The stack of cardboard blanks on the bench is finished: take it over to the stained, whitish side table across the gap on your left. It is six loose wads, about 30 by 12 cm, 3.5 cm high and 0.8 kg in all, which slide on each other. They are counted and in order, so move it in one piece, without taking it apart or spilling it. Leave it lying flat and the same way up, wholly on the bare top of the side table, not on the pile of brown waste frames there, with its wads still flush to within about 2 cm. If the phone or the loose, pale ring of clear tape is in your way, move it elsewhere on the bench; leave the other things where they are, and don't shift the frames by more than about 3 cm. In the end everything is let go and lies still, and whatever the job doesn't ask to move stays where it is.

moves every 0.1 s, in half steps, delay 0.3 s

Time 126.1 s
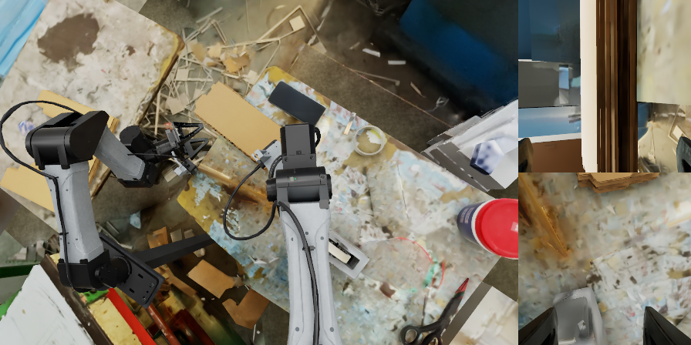C579 R496660261491599509575501566054 L430692303589522541484597480092

L511504510499504498500
L523506523500508496500
L535508535499514494500
L544506538499518492500
L550504531497518493500
L548506525493516494500
L542506521491510495500
L536504524490506498500
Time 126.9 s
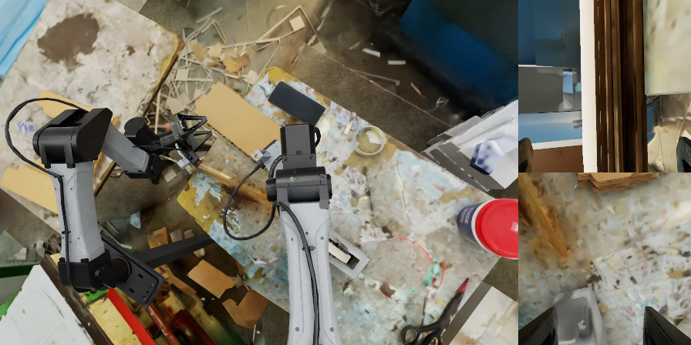C579 R496660261491599509575501566054 L433694310591519537485598485092

L526504515492502497460
L518502507493500499460
L511502504493500499460
L511492506497502499460
L512480508503502497460
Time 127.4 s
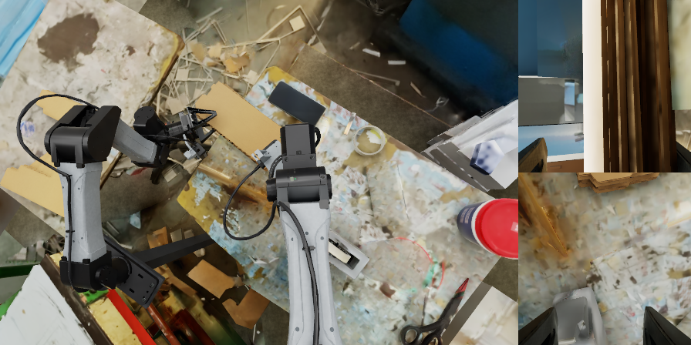C579 R496660261491599509575501566054 L439695314593519531486598484063

L513482510501502497467
L510492509495498498471
L510496509493498499473
L508496509493498499473
L505498507491498499474
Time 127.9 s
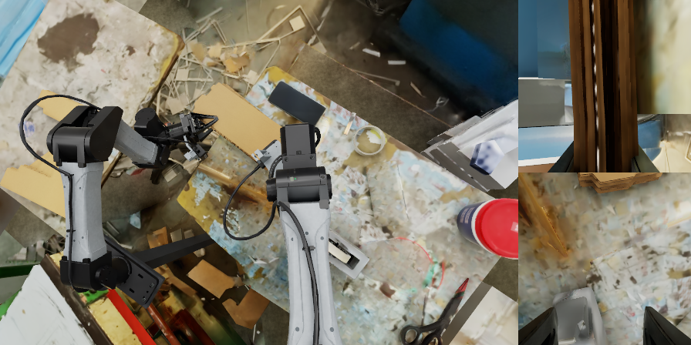C579 R496660261491599509575501566054 L439695313594518531486598486028

L502500506492496501490
L502500504494496501490
L499502503494498501490
hold
L496504500
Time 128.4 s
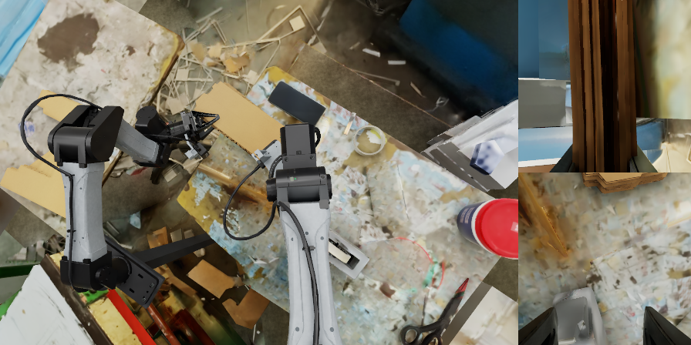C579 R496660261491599509575501566054 L440694314594517530487598485027

L497504499
L494486501497496497490
L493468503496496495490
L485450511496492495490
L477434518499490494490
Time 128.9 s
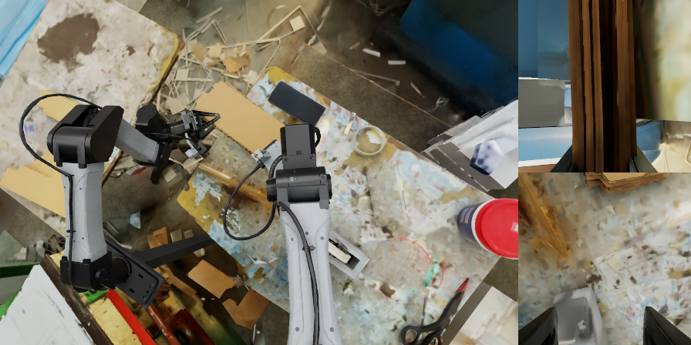C579 R496660261491599509575501566054 L441694314594517530487598484026

L465422530506488493490
L452410545514486492490
L446400556521484493490
L441388565530484494490
L459392557539492494490
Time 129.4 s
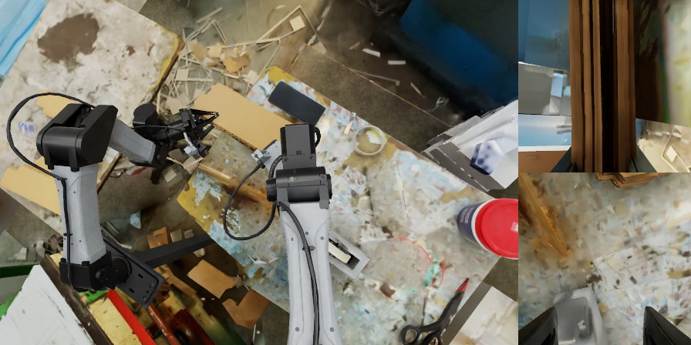C579 R496660261491599509575501566054 L440691315591522534489594468026

L478394544548502495490
L496396532554512494490
L507394525557518495490
L506394524559518494490
L506394524559520494490
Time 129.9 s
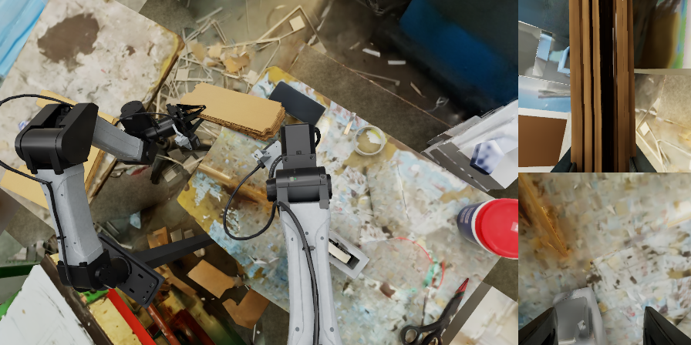C579 R496660261491599509575501566054 L431690320584529545494589454026

L508396523559520494490
L509402520557520495490
L510414513551520493490
L513430505545518494490
L515446500536516493490
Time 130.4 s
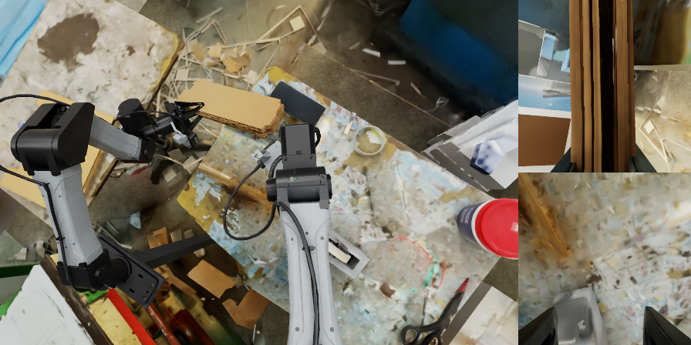C579 R496660261491599509575501566054 L430687322584528547494590457026

L513456499529512496490
L509466501524508496490
L504474505519504498490
L501482508514500498490
L499490509509498501490
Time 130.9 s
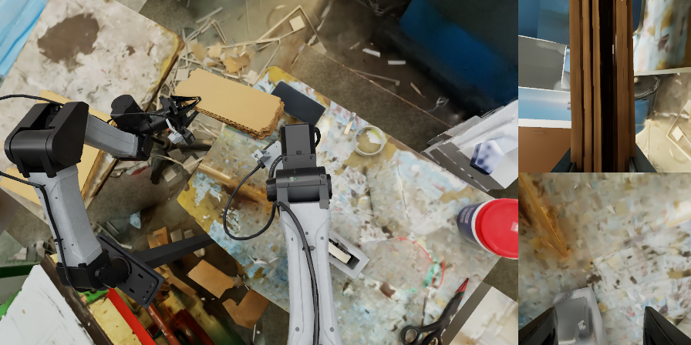C579 R496660261491599509575501566054 L431680322588519544494595471026

L499498507
L498506505
L497508503496494502490
L497508503496494502490
L497508503496496502490
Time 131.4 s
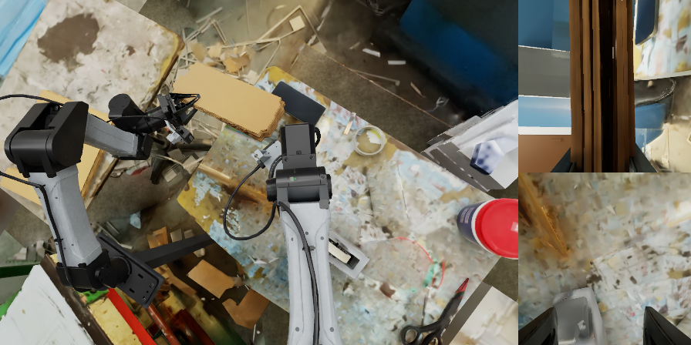C579 R496660261491599509575501566054 L432676323589514542494598479026

L497508503496494502490
L497508503496496502490
L496508502
L497506499
L499506498
L501506497
L500506496
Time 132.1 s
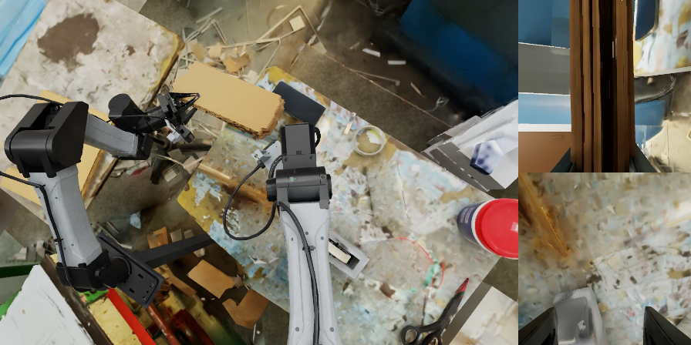C579 R496660261491599509575501566054 L432676324589515544494598479026

L501504497
hold
hold
hold
hold
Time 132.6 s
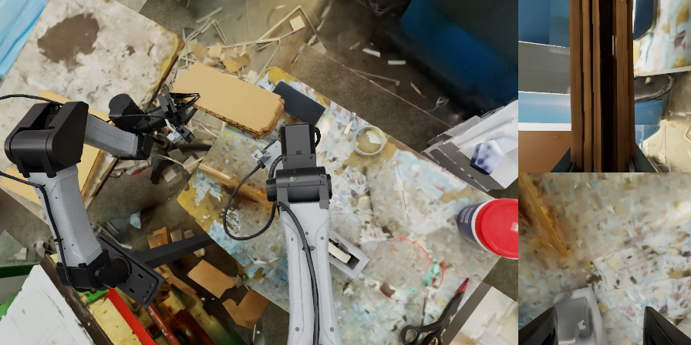C579 R496660261491599509575501566054 L432677324588516544494597478026

L482496514500490500490
L462490529500478500490
L445484545500468500490
L428478559502458499490
L419468570504454498490
L417460575506452499490
L419450576510452498490
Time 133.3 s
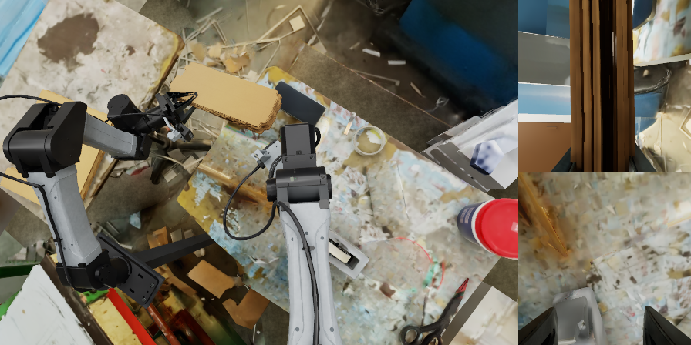C579 R496660261491599509575501566054 L428678326585518550494597475026

L420442578513452499490
L418434579514452498490
L413428581517452499490
L407424581520448500490
L400422582522446501490
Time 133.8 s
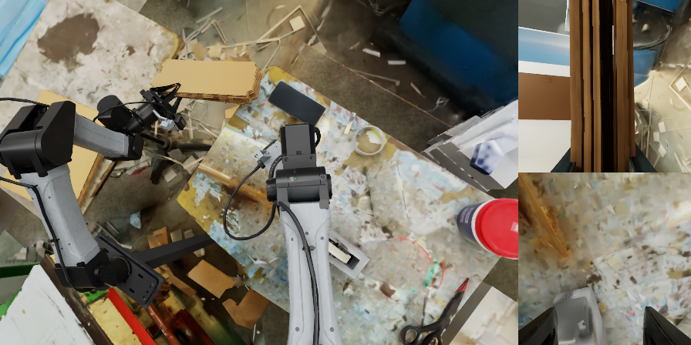C579 R496660261491599509575501566054 L414680335568523570500595469026

L396420577524444501490
L392418573524444501490
L388414568527444502490
L384410565529444503490
L383408561532442504490
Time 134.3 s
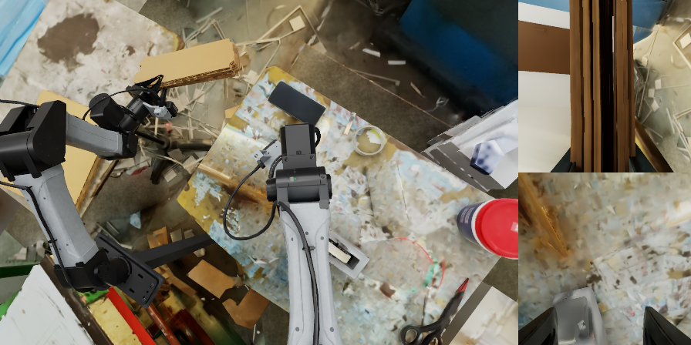C579 R496660261491599509575501566054 L400680342546527585506594467026

L381404558535442505490
L379402552537442506490
L378404546539442505490
L374406541540440507490
L372408537540440507490
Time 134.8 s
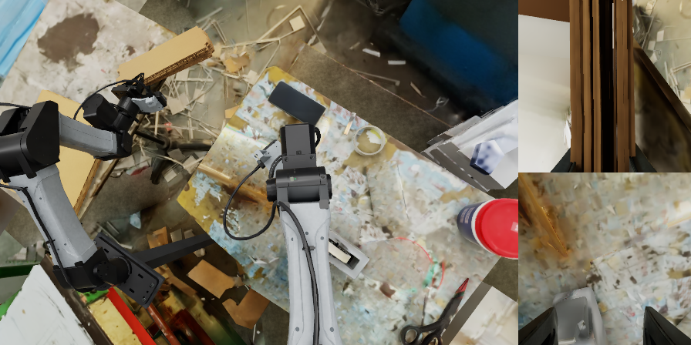C579 R496660261491599509575501566054 L383682346519532593512593466026

L372412531540440507490
L370418527540440507490
L372432522538440508490
L373444520535440507490
L391472514533446505490
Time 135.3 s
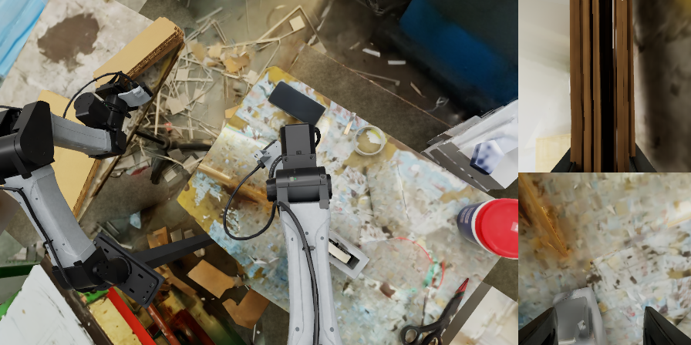C579 R496660261491599509575501566054 L366681348491530595517594471026

L406490510529454503490
L431482508531464502490
L451482508531474502490
L462474514532480504490
L464484511528480505490
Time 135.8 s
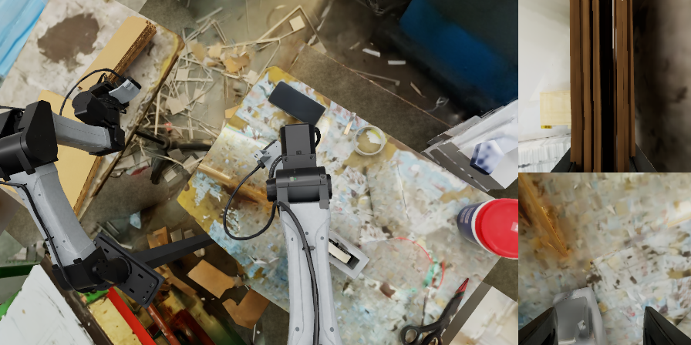C579 R496660261491599509575501566054 L351686349468529590521595477026

L466478506527482506490
L466482502522482506490
L466486502520482507490
L466490502520482507490
L467488499518482507490
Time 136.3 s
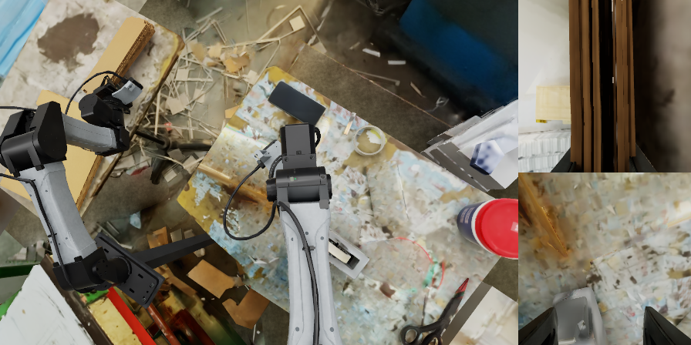C579 R496660261491599509575501566054 L350690350467527590525595481026

L468492496516482506490
L468496496515482504490
L468502496515482504490
L469506494514482503490
L470506491512482503490
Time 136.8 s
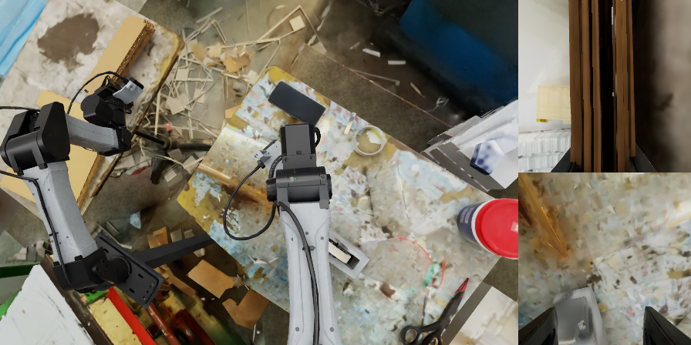C579 R496660261491599509575501566054 L350691351467525591525595483026

L472504490512482502490
L472504490512482502490
L472504490512482502490
L471502488511482500490
L471502488511484500490
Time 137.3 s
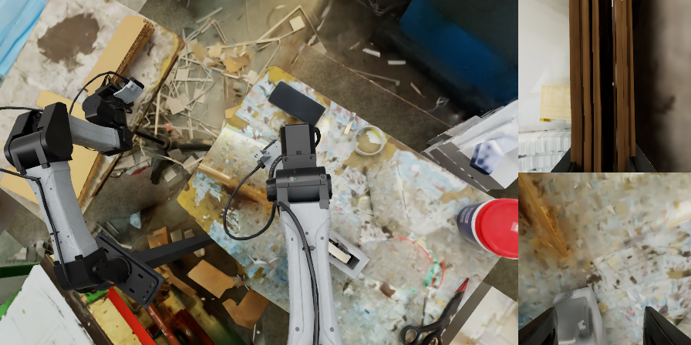C579 R496660261491599509575501566054 L349691351466524591524596484026

L473502488511484500490
L474500490508484499490
L476500489504486498490
L478500490501488497490
L483500490501490497490
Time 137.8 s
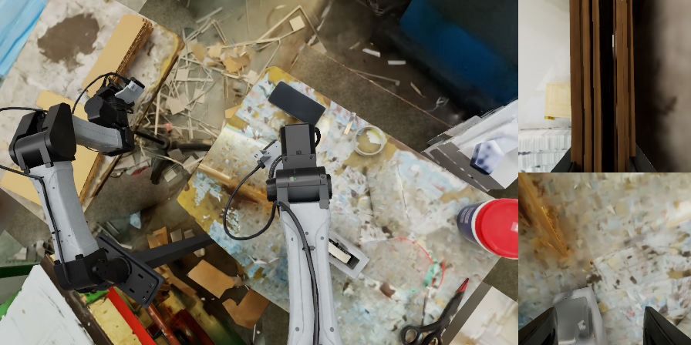C579 R496660261491599509575501566054 L349692352464520591523597488026

L488502492
L493502494
L496502495
L498502496
hold
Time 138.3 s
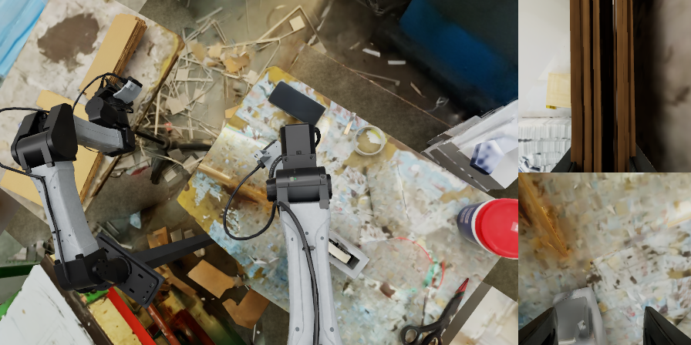C579 R496660261491599509575501566054 L346691351459519589525596491026

L501504497
hold
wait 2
L504502500
L505502502
L505502502
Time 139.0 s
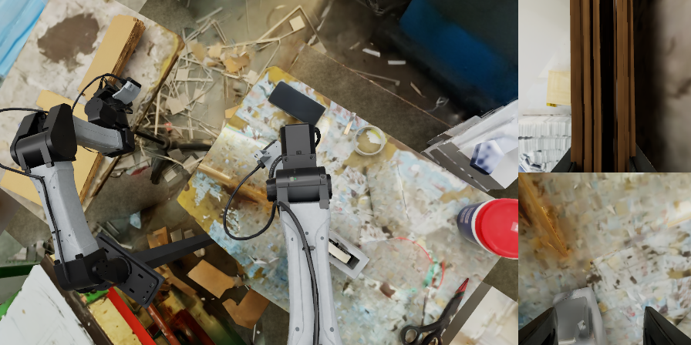C579 R496660261491599509575501566054 L345692350458519589524597491026

L503500503497504497514
L502500504494504492512
L500504504486504482522
L503508507476506480511
L505506511466508471518
L506502513459510465512
L506502513457512460516
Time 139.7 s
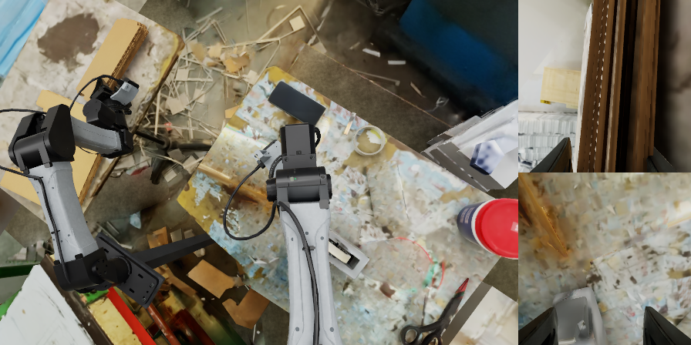C579 R496660261491599509575501566054 L344692349459521589531595492046

L511504510458512457510
L523510508459514455513
L533516501459514455508
L546518495462514457500
L557518491464516461500
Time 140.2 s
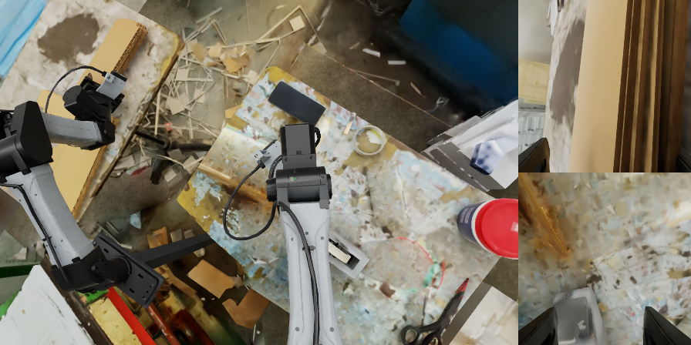C579 R496660261491599509575501566054 L340691350465541584552583481072

L564512486469516468500
L566506487473516472500
L571498483476516480500
L578500475478516485500
L590512457473518488500
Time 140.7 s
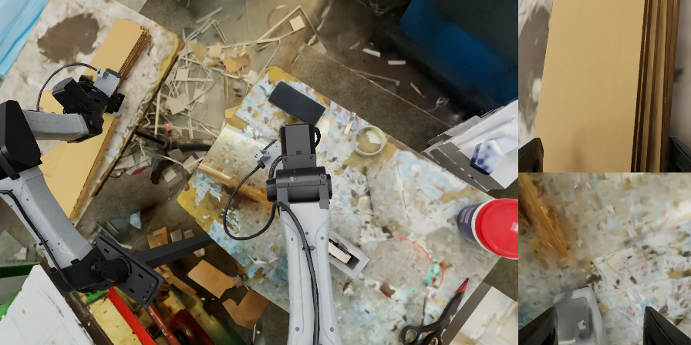C579 R496660261491599509575501566054 L343694349476558578569566472078

L603522445469518489500
L604508442466518493500
L592484445470516496500
L582446447471516499500
L578426445470514500500
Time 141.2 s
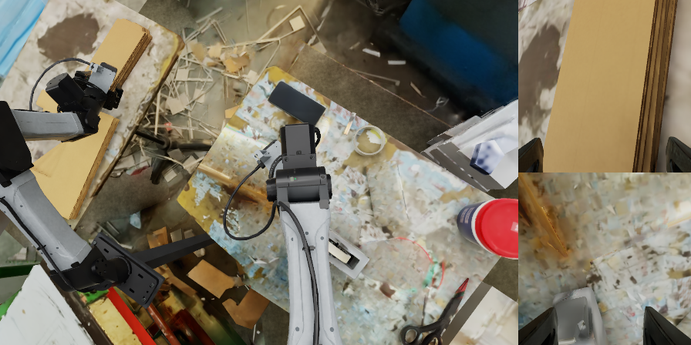C579 R496660261491599509575501566054 L349686348480557580574562474079

L580420437465514500500
L584424433462514499500
L585440424455514497500
L583454419451512497500
L578474419449512498500
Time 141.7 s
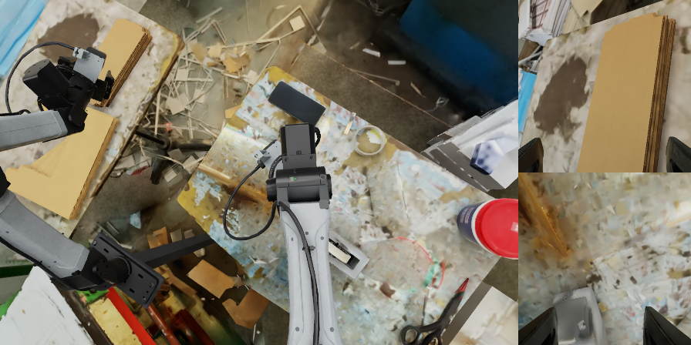C579 R496660261491599509575501566054 L358659347480551584573564478079

L571486422450512500500
L556522432451512502500
L543548442452514501500
L536568447453514503500
L533574451455514502500
